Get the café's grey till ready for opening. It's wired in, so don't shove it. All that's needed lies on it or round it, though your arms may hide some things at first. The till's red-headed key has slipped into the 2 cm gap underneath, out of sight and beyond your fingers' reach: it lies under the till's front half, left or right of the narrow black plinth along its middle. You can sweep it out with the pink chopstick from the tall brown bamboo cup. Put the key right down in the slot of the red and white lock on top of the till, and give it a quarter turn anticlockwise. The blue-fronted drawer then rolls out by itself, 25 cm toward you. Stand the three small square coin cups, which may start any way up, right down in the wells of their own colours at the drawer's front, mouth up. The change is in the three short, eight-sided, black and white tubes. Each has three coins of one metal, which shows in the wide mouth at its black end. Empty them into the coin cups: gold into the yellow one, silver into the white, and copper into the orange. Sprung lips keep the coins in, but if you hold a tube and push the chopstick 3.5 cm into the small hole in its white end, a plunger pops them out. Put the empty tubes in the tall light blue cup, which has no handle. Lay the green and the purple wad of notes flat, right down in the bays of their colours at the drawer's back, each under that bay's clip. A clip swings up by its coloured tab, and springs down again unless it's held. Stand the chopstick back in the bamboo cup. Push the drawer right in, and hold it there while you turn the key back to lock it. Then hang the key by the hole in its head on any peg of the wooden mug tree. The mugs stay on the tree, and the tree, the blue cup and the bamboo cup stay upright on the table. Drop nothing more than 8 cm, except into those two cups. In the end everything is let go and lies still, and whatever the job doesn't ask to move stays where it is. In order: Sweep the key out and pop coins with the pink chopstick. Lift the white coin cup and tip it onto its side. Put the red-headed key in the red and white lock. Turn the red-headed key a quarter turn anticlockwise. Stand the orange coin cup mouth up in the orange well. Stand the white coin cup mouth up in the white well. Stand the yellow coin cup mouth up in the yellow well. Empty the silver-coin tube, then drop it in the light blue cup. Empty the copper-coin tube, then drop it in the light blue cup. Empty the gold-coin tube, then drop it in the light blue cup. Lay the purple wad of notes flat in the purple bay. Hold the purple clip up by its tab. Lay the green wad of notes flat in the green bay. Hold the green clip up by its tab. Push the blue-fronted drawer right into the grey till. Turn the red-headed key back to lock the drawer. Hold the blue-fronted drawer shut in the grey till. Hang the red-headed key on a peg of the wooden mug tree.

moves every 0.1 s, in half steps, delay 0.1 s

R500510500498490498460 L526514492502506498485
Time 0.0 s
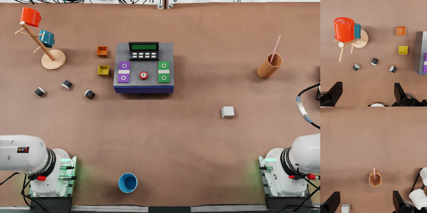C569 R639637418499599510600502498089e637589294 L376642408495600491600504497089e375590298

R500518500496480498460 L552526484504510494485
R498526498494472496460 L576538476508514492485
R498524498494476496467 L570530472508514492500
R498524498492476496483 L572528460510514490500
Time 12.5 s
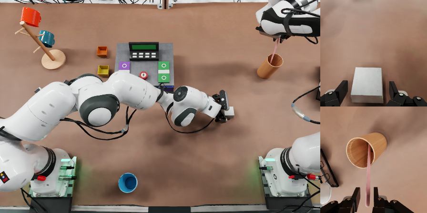C569 R642712416543590496430536562027e633596312 L586757340575567500501499400074e444660318

R504506506 L502504504
R502504504 L500502506
R500502504 L498500504
R498500504
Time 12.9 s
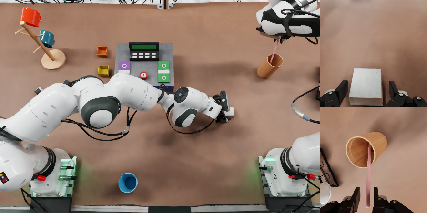C569 R642713416543590496430536562027e633596313 L587758340575567501501500400074e445661318

R496498504
R496496504
R496498504
hold
hold
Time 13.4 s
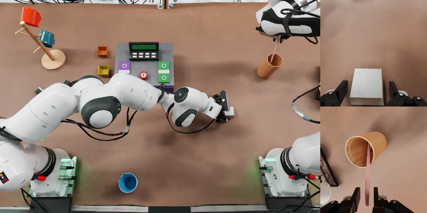C569 R642713417543590497430536562027e633596313 L587758340575567501501500400074e445661318

hold
hold
R502498498498500498473 L498498500500500502460
R502498498498500498473 L498498500500500502460
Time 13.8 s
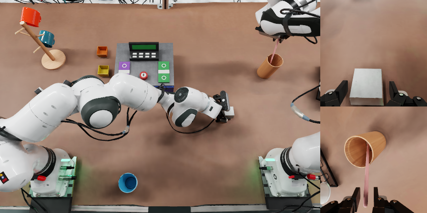C569 R642713417543590497430536562026e633596313 L587758340575567501501500400074e445661317

R502498496498500500474 L498498500498500502460
R500498496498500500489 L500496500498500502460
R500498496498500500493 L500496500498500502460
R500498498500500500493 L500496500500500502460
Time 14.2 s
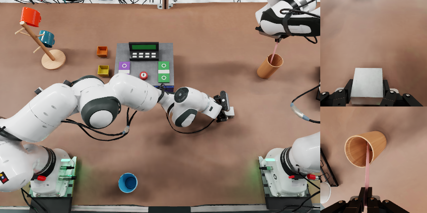C569 R642713417544590496430536562007e633596313 L587758340574567501502500400053e445661317

R500500498500500500493 L500496500500500500460
hold
hold
hold
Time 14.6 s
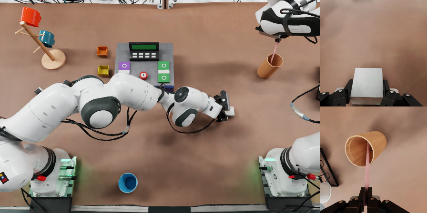C569 R642713417544590496430537562007e633596313 L587757340574567501502500400053e445660317

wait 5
R500460508 L490472492496498508490
R500422516 L482444486494496516490
R498396522 L472442478492494526490
R496384522 L462448472492494532490
R492386518 L454464470492492534490
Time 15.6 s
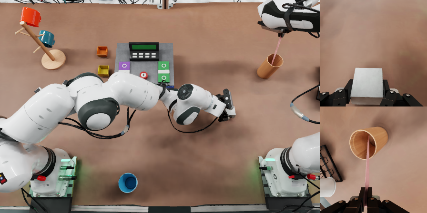C569 R643704420546589497432538563007e632596312 L586752338569572500503497400053e445654314

R488420510496498506493 L458482478494494526490
R486426510496498508493 L456494474494494524490
R486426510496496508493 L452502470494494526490
R486414514496496508493 L448504464492492528490
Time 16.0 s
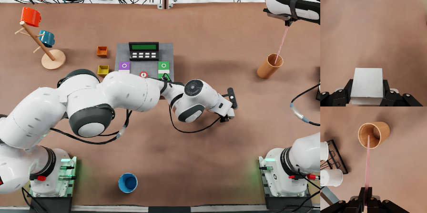C569 R644690423547588497433538564007e632595310 L581747335558582499507494400053e445642308

R486426512496496508493 L458498468494494524490
R464470498494506520493 L448492456492494528490
R442516484494514532493 L436492446490492534490
R444534482494514530493 L440494452492494530490
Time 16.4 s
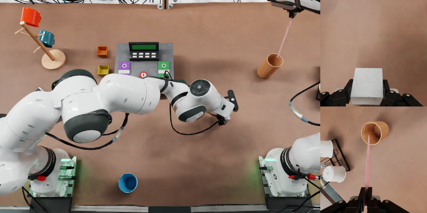C569 R642682424544590496433536565007e632595311 L574747330545589498513491401053e445637304

R444544484494518532493 L436492446492494530490
R442552484494522534493 L430494442492494532490
R446552486496522532493 L432498444492494530490
R446552488496524532493 L428498442492494532490
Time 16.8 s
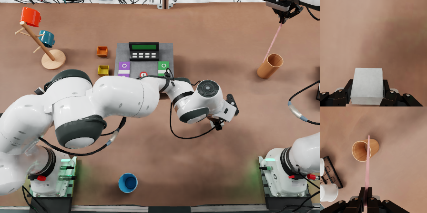C569 R633688421530595489434529569007e632595312 L565746322530595495519489402053e443630299

R442554488498524534493 L426498438492494532490
R442552490500524534493 L428500440492494532490
R442554488500524534493 L428500440492494532490
R440554486500526534493 L426500438492494532490
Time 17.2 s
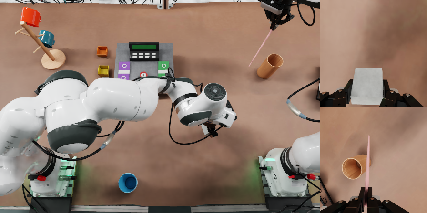C569 R626695418515598484438522576007e633596314 L554745313513599490525487404053e442626296

R442550486500524532493 L428502440492494532490
R440552486500526532493 L428504438492494532490
R438552486500526534493 L428504438492494532490
R440548488500526534493 L432506440492494530490
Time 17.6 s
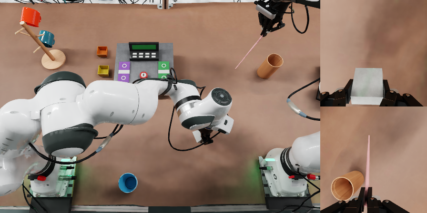C569 R618703416499598481445515582007e634597315 L543745304495599485532488406053e441624293

R440550488500528534493 L434506438490494532490
R438552488500528534493 L432506434488494532490
R444546488500526532493 L442506440488494530490
R440550488500528534493 L446508438488494530490
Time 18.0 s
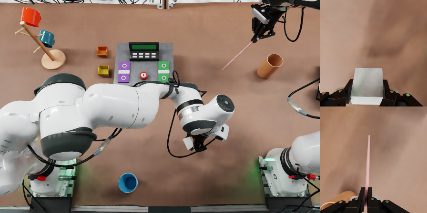C569 R609711413482596480453509588007e634597316 L531745296478596480538490408053e442624292

R436552488500530536493 L446510434488492534490
R448544490502526530493 L462512442488494528490
R448548488502524532493 L466520440486492530490
R442550488502526536493 L468528440486490534490
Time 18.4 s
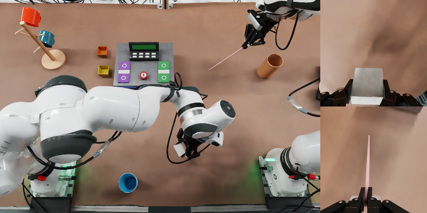C569 R600719410466592481465506593007e635598317 L519744288462589475544493410053e442624291

R452540492502522530493 L478532450486492528490
R452546490502524532493 L484538452486492530490
R446548492502526534493 L482538452484492534490
R456540494504522530493 L492534460486492528490
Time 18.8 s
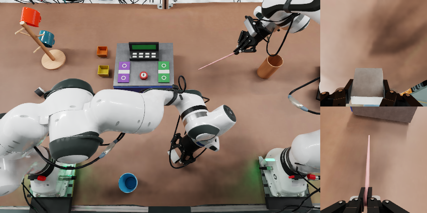C569 R591726407450585485476503597007e636599319 L511745281448580469549497413053e445630291

R456548492504524530493 L498540462488492526490
R450550492502528532493 L500544464488492526490
R460540496504524526493 L502540470488494520490
R462550494502522526493 L512546478490496512490
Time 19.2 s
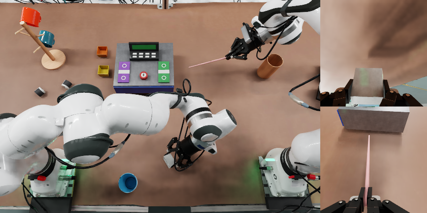C569 R582733405436576490487502599007e636602323 L507747277438569463552501415053e449638292

R458556496502524526493 L518552484492496504490
R466550500504522522493 L518546486494496502490
R474556502504516516493 L518534486
R482554506504512510493 L518524488
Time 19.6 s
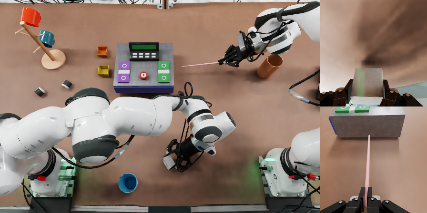C569 R575741403427568495496503600007e637606328 L506752276435566461553502415053e451645292

R486550510506508506493 L516518488
R492532516506508504493 L516518488
R492526522506506504493 L514518488
R494522524508506502493 L512518490
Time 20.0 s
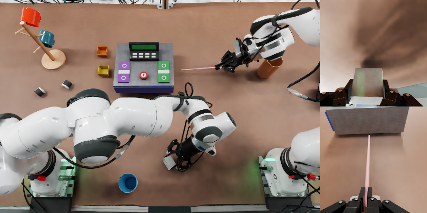C569 R572749400425566495497504600007e638610333 L507752275436566461553502415053e452646292

R494522524508506502493 L508514494
R494522522508506502493 L506508498
R494522522508506502493
R494520522508506502493 L502498502
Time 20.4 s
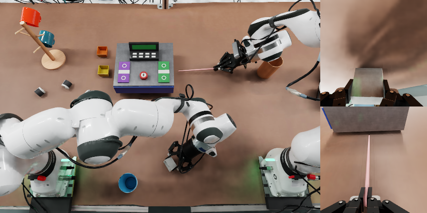C569 R571752401425566496497503600007e638612335 L508755274436565460554501416053e453649292

R494520522506506502493
R494520520506506502493
R496514520506506502493
R498510520508506500493
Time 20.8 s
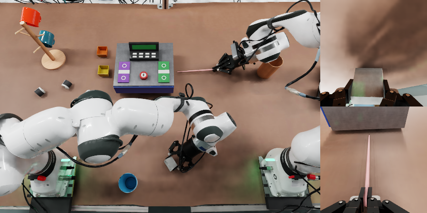C569 R570755401424565496497504600007e638614337 L509755274436565459554500416053e453650293

R500504520508506500493
R500502520508506500493
R500500520508506500493
R500500518506506500493
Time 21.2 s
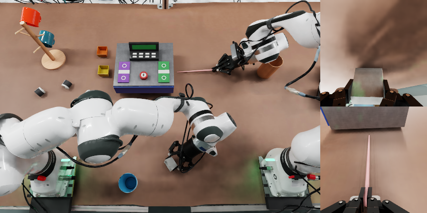C569 R570756401424565496498503600007e639615337 L509755274436565459554500416053e453650293

R500500514506504500493
R500500508
R502500506
hold
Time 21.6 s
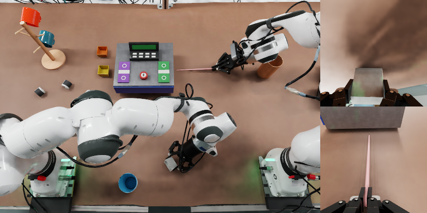C569 R570756403425566500500500600007e638615337 L509755274436565459554500416053e453650293

hold
hold
hold
hold
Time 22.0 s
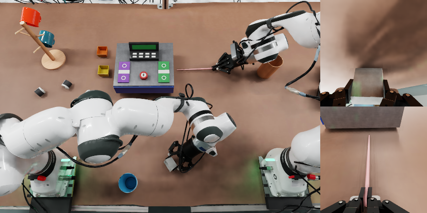C569 R570756404424566500500500600007e639615338 L508755274436565459554500416053e453650293

hold
hold
hold
hold
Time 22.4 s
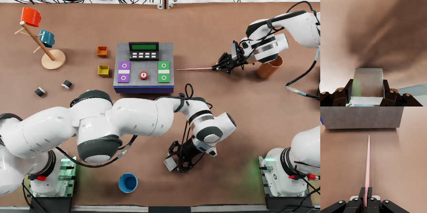C569 R570756404424565500500500600007e639615338 L508755274436565459554500416053e453649293

hold
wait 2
R494502498
R488502498
R482504498
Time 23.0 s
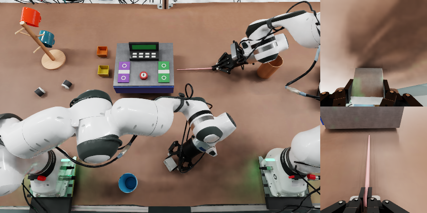C569 R570756404424565500500500600007e639615338 L508754274436565459554500416053e452649293

R480504500498502502493
R480506502
R480506504
R480506504
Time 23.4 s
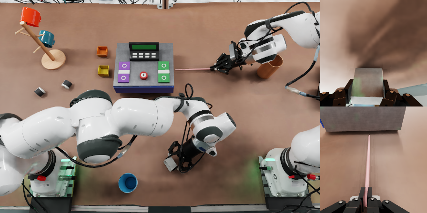C569 R567756403423564500500501600007e639616338 L508754274436565459554500416053e452649293

R480506504
R478506504
R480506504
R478506502
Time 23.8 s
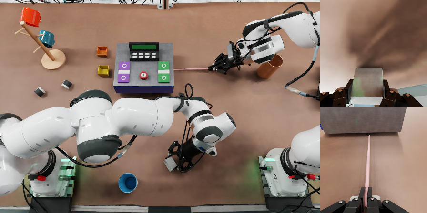C569 R565756403423563500500501600007e638617339 L508755274436565459554500416053e452649293

R478506502
R476506502
R476506504
R478506504
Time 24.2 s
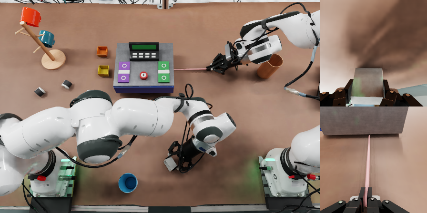C569 R562756403423563500500501600007e637617339 L508755274436565459554501416053e452649293

R478506504
R478506504
R478504502
R476504502
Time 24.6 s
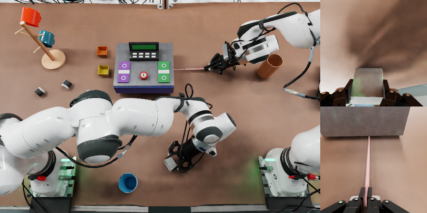C569 R559756403423563500500500600007e636618340 L508755274436565459554501416053e452649293

R478504502
R478504504
R478506504
R476506504
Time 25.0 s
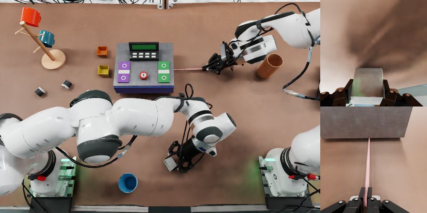C569 R556756403423563500499500600007e635618340 L508755274436565459554501416053e452649293

R476506504
R476506502
R478504502
R478504502
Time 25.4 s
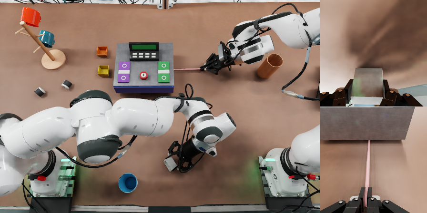C569 R553756403423563500499499600007e634619340 L508755274436565459554501416053e452649293

R476504504
R476504504498504496493
R476504504496504496493
R476504502496504496493
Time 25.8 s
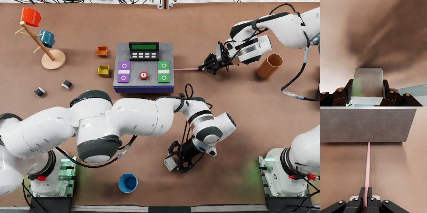C569 R551756403423563500499499600007e633619341 L508755274436565459554501416053e452649293

R476504504496504496493
R476504504496504496493
R476504504496504496493
R476506504496504496493
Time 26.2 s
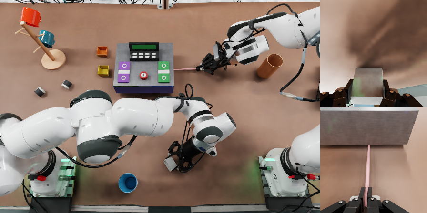C569 R548756403423563500499499600007e632620341 L508755274436565459554501416053e452649293

R476506502496504496493
R476504502496504496493
R476504502496504496493
R476504504496504496493
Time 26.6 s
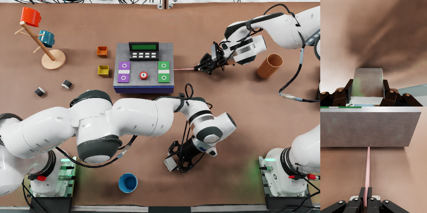C569 R545756403423564500499499600007e630620341 L508755274436565459554500416053e452649293

R476504504496504496493
R476504504496504496493
R476504504496504496493
R474504504496504496493
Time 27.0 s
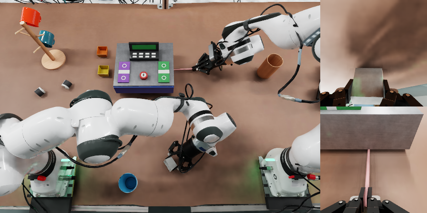C569 R542756403423564499499499600007e629621342 L508755274436565459554500416053e452649293

R474504502496504496493
R476504502496504496493
R476504502496504494493
R476504504496504492493
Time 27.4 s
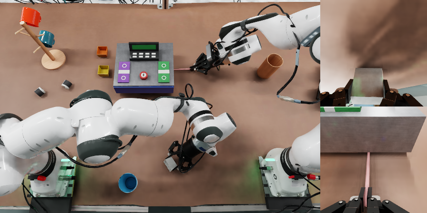C569 R539756403423564499498499600007e628622342 L508755274436565459554500416053e452649293

R476504504498504492493
R474504502498504490493
R476506502496504490493
R482504502496504492493
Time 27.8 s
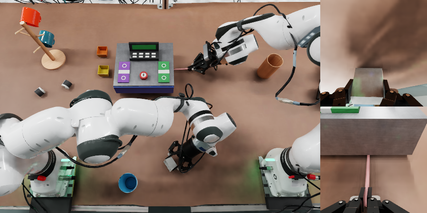C569 R536756403425566500499499600007e626622342 L508755274436565459554500416053e452649293

R490504502496502494493
R498506502
R500506504
R502506504
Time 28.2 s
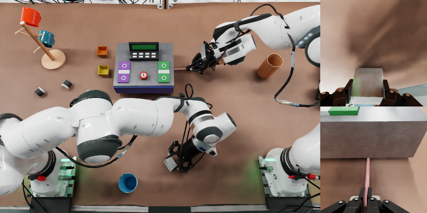C569 R534756403425566500500499600007e624622342 L508755274436565459554500416053e452649293

R502506504
R502506502
R500506500
R500506498
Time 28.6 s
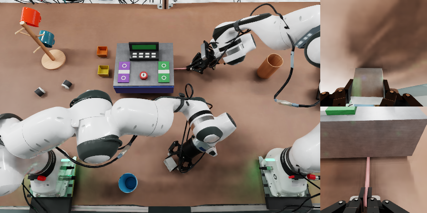C569 R535756404426567500501501600007e624622342 L508755274436565459554500416053e452649293

R500504498
R502502498
hold
hold
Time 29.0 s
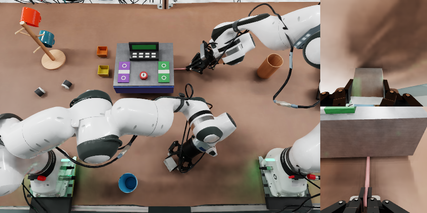C569 R534757404426568500500501600007e623622341 L508755274436565459554500416053e452649293

hold
R500500488500500498493 L500500500500500500522
R500500478500500494493 L500500500500500500522
R498500466500496494493 L498470502500502498522
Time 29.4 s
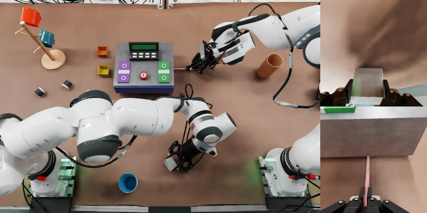C569 R534757404427568500500501600007e623622341 L508755274436565459554500416057e452649293

R498500456500494494493 L498440504502502498514
R500496450500492494493 L494414504
R502492448502492494493 L488392508504500496500
R504492444502490494493 L480384510504500494500
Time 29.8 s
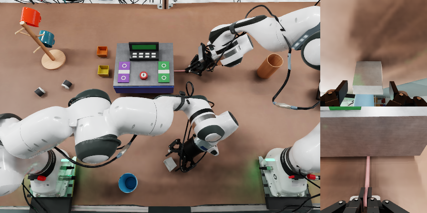C569 R533758401428570499498500600007e621622341 L510749275437566460553500415074e452646292

R506492440502488494493 L470384512506500494500
R506490444500490496493 L462406510
R504490440500488496493 L456410512504498498485
R504490438502488496493 L452412514504498496485
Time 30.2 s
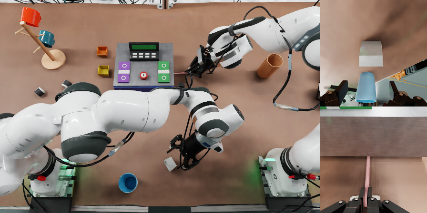C569 R533758397430571497496500600007e621620340 L510734276439570462553499415074e447634292

R502490436502488496493 L450406518506498496486
R502490440502488498493 L454420516504498496500
R500490440502486498493 L450418518506500494500
R500490438502486498493 L446418522506500494500
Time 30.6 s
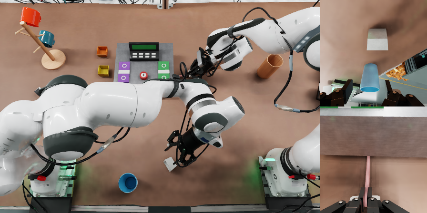C569 R533758393431572495493500600007e620619338 L507723279442572463553500415059e442624292

R498490434502484498493 L440412526506500492500
R498490438502486498493 L446426522504500492500
R496490434502484498493 L440430528506500490500
R496490432502484498493 L432434534506500490500
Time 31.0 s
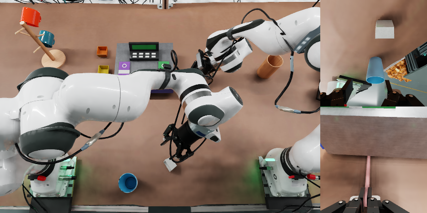C569 R533758389432573493491500600007e620618337 L503711283444575465553500415059e434615291

R494490428502484498493 L428434540508500488500
R494490434502484498493 L438448532508500488500
R494490432502484498493 L430462540510500484500
R492490430502484498493 L422476548510500482500
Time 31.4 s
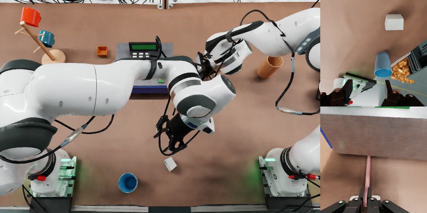C569 R533758386433574491487500599007e619617336 L497702289447579468552500415059e425606291

R492490426502482498493 L412482556512500478500
R492490430502484498493 L422486544510500482500
R490490428502484498493 L424512538510500482500
R490490426502482500493 L428540534512500480500
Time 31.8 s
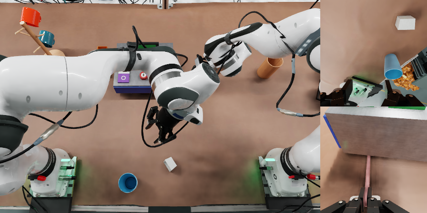C569 R533758382435575490484500599007e619615335 L489699297454584472551500414059e414598289

R488490422502482500493 L430564536514500478500
R488490428502484500493 L438556526510500482500
R488490422502482498493 L450532514508500488500
R486490412502480498493 L464508506504500492500
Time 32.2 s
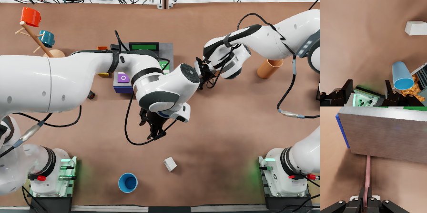C569 R532758378436576488481499598007e618614334 L482707302461589477551500414059e407594287

R484490402502476498493 L478496502504500494500
R484490396500476498493 L484494502504498496500
R488490396500476496493 L484496502
R502492408502478496493 L484498502
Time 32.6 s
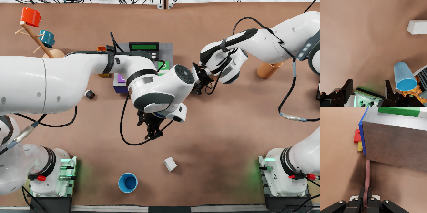C569 R529758368438577483474500596007e616613332 L481708302462590477550500414059e404593287

R510492418504480494493 L484496502
R514490422504482494493 L488496502
R500500500500500500493 L500500500500500500500
R500500500 L500500500
